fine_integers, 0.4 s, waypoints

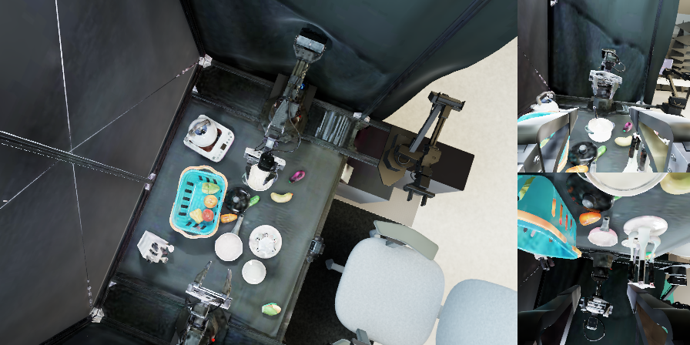R 4 -153 218, 2 86 -50, -99 -5 -13, 56. L 8 178 306, 2 -100 6, -99 -2 11, 61. Camera -52 -38 1478, 5 -11 -99, -93 -36 0
433,-15260,21764,-16623,14619,8161,5591,795,17775,30554,12291,-10794,11708,6080

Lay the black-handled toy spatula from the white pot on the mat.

1615,-17441,17549,-21118,16304,3906,4956,813,17776,30556,12295,-10790,11713,6080
